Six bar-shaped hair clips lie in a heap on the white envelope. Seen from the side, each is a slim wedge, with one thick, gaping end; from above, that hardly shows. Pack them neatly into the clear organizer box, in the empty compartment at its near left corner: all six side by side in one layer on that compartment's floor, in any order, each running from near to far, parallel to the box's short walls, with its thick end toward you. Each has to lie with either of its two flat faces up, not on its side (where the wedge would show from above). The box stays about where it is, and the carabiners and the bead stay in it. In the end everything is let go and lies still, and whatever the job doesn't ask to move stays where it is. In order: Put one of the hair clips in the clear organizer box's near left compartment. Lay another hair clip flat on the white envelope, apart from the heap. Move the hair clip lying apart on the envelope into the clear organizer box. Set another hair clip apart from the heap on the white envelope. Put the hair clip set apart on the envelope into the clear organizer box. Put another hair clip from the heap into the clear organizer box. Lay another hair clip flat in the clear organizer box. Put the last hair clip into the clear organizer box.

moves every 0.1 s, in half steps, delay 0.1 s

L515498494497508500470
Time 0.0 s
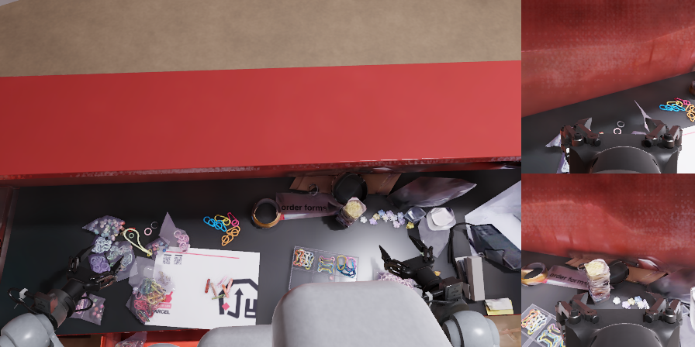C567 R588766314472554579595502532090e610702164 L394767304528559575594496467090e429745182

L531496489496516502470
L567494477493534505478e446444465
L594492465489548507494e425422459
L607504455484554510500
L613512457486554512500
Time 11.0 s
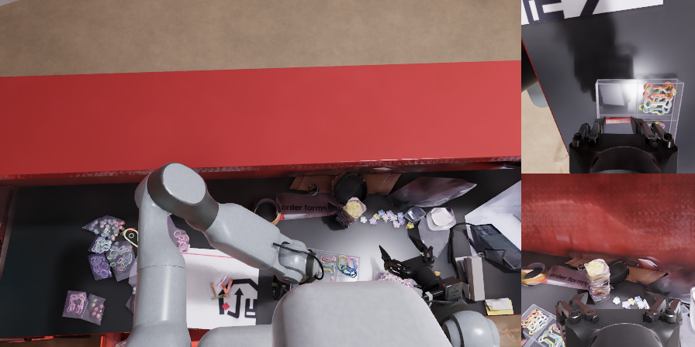C567 R588766314472554579595502532090e610702164 L538808288528596495515500599042e450687318

L497516500
L500516497
L500512497
L500508500
L500504500
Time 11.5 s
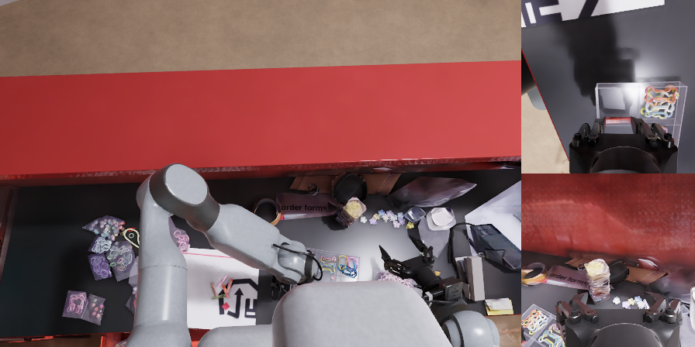C567 R588766314472554579595502532090e610702164 L537811288528596495515500599042e451688318

hold
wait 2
L503508500
L504516501502502501500
L504514501
L504510501
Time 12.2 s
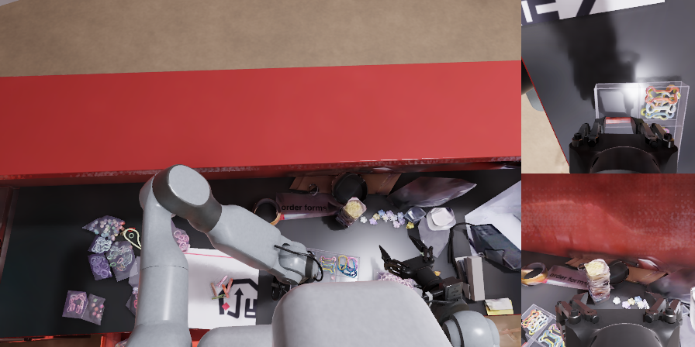C567 R588766314472554579595502532090e610702164 L538813288528596496516500599042e452689318

L502504501499500502514
L501502498499500502507
Le493508499
Le491508498
hold
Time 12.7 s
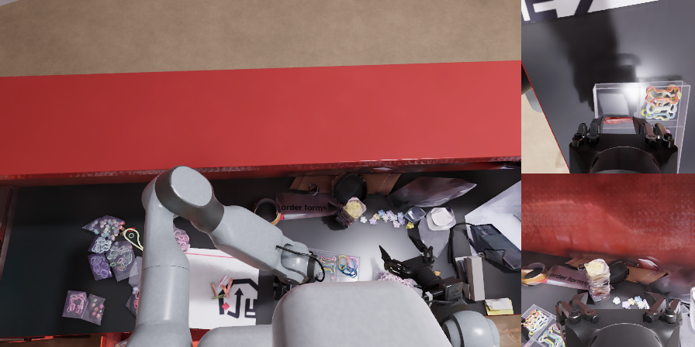C567 R588766314472554579595502532090e610702164 L538814288527596495516500599050e453690318

hold
L499480502
L499460502
L467448500502508504505
L434446496503516510505
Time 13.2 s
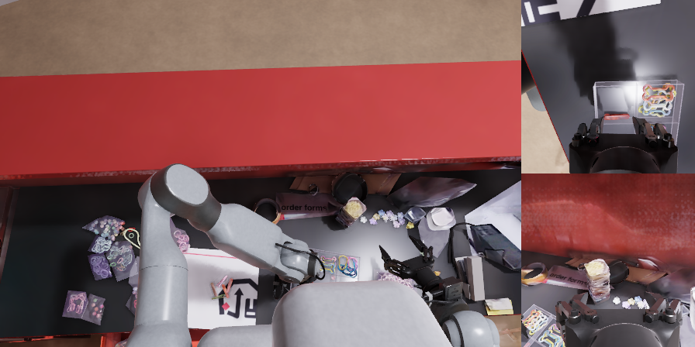C567 R588766314472554579595502532090e610702164 L537809289526596495517500599050e451686318

L392464498505522519500
L372480498507528523500e491408495
L358494495509530525500e496416492
L359496498510530526500
L358504492510528526500
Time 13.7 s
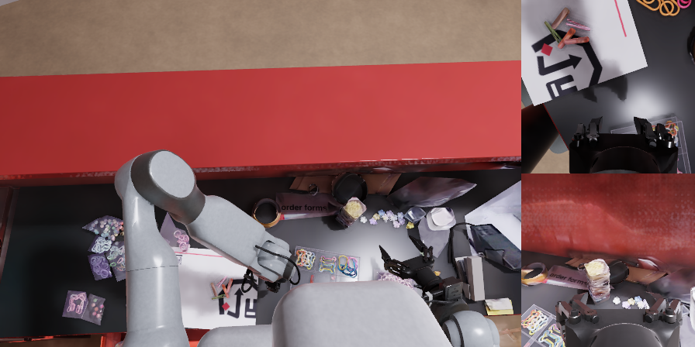C567 R588766314472554579595502532090e610702164 L509802289509600498538499593054e447667317

L360508496511530524500
L361516492511528521500
L363518493512528520500
L395514491509520517500
L428508491506514512500
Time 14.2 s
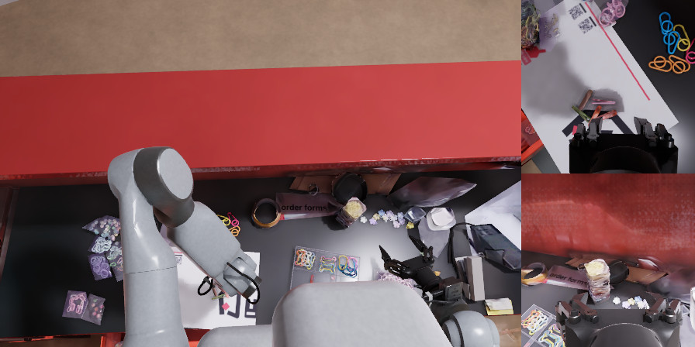C567 R588766314472554579595502532090e610702164 L476806289491599509560498580054e448659316

L469504494502508504500e489508501
L486502492e487508500
L501500496
L502500497
L502500497
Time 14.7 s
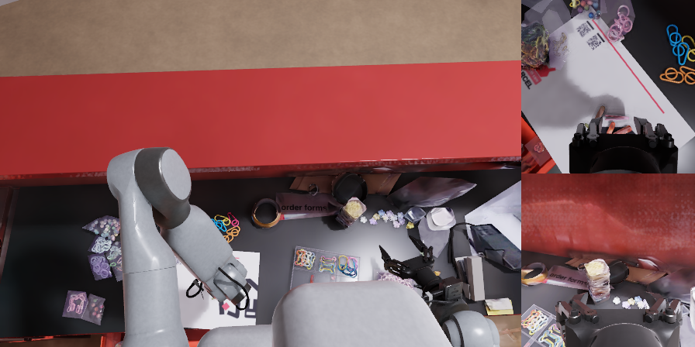C567 R588766314472554579595502532090e610702164 L469807289487599512563499577054e447660316

L502500497
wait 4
L500514500
L500528500500502500500
L498532503
L498528503
